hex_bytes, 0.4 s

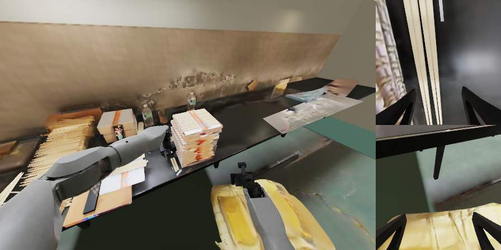R 337 726 452, 7 60 79, 99 -12 1, 89. L -134 671 574, 5 100 1, -94 5 -34, 63. Base. Camera 703, 0 58 81, 100 0 0

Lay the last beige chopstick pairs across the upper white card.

8008008008008008000247F97E18587FB7F380B4AB800800800
